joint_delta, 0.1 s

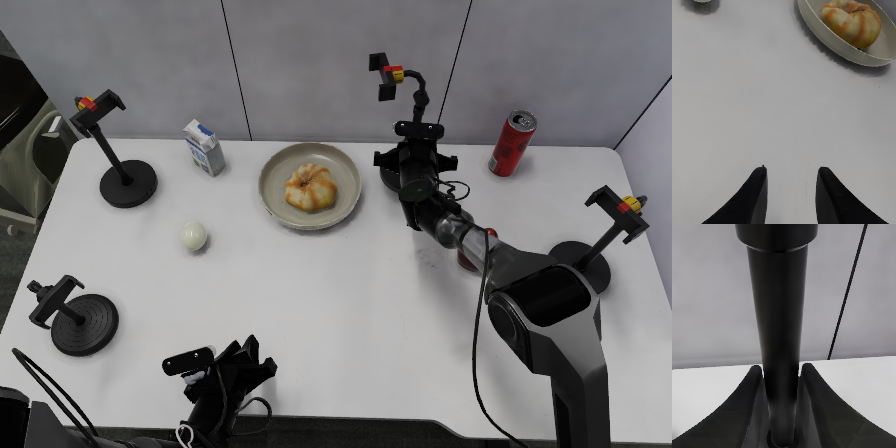R joints 26 132 -94 82 -27 -69, 591 -121 130, 90 -4 -43, -5 -100 0, 16. L joints -79 88 -13 -86 -56 -7, 209 153 90, 83 -9 -55, 19 -88 43, 23. Camera -9 -4 846, 51 2 -86, 4 -100 -1

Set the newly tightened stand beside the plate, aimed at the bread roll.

R499514507459500544484 L500500500500500500498
